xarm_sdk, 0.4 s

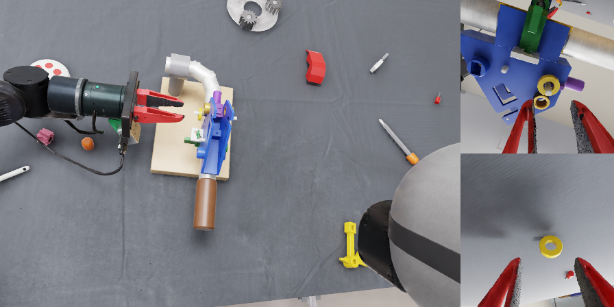R 352 -582 46, 53 -11 -84, 43 89 15, 39. L 416 137 160, -13 -99 3, 95 -13 -29, 27. Camera 153 198 700, 31 -25 -92, -10 -97 24
right.set_servo_cartesian([352.5, -581.6, 45.5, 169.7, 31.2, 149.0])
right.set_gripper_position(364)
left.set_servo_cartesian([416.0, 137.3, 160.4, -84.9, 72.8, 177.4])
left.set_gripper_position(252)

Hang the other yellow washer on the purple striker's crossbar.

right.set_servo_cartesian([358.3, -580.1, 35.0, 169.7, 31.2, 148.6])
right.set_gripper_position(376)
left.set_servo_cartesian([415.9, 137.3, 160.3, -84.7, 72.8, 177.5])
left.set_gripper_position(249)
